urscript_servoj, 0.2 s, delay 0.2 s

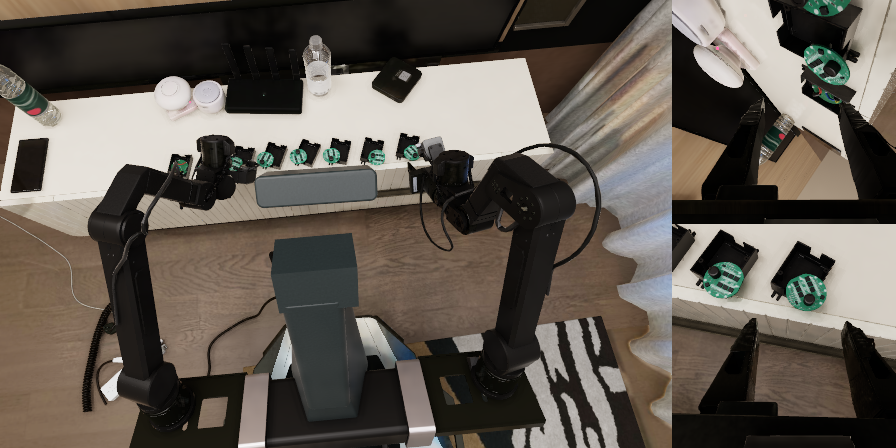R joints 12 101 -30 -59 -6 -3, 422 -254 246, 79 15 -59, 18 -98 0, 54. L joints -20 112 -64 -28 43 100, 488 275 225, 65 41 -64, -76 27 -60, 54. Camera 33 -22 1073, 30 -1 -95, -9 -100 -1
servoj([0.2152, 1.7614, -0.5285, -1.0311, -0.1001, -0.0526]) # right
rq_move(114) # right
servoj([-0.3460, 1.9563, -1.1203, -0.4875, 0.7571, 1.7403]) # left
rq_move(113) # left

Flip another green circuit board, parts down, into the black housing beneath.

rq_move(112) # right
servoj([-0.3579, 1.9833, -1.2785, -0.2346, 0.8147, 2.3330]) # left
rq_move(112) # left
